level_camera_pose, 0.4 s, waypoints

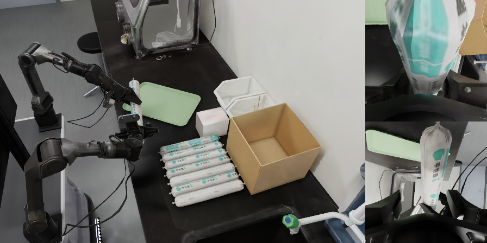R -180 840 829, -7 39 92, -99 8 -11, 67. L -200 827 952, 76 64 -14, 52 -72 -47, 38. Camera 1039, 0 70 71, 100 0 0
R455710457493539592401508489067 L450707488576564486552428453038

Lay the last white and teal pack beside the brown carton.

R455710458493538592401508490068 L450706488576563486551428454027
